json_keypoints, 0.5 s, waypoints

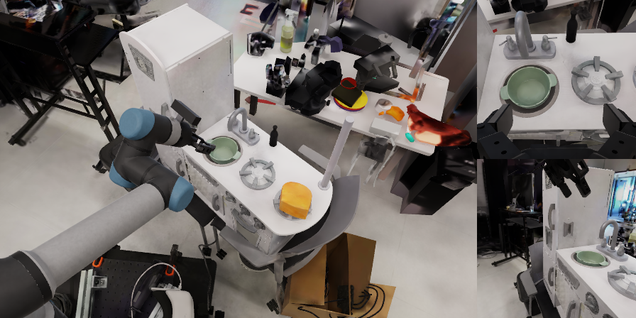R 639 -140 517, 54 -34 -77, -54 -84 0, 85. Camera 47 -404 1304, 56 14 -81, 24 -97 -1
{"arm": {"points": [574.1, -99.6, 608.9, 667.2, -96.2, 516.9, 611.1, -184.6, 516.5]}}

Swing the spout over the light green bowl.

{"done": true}
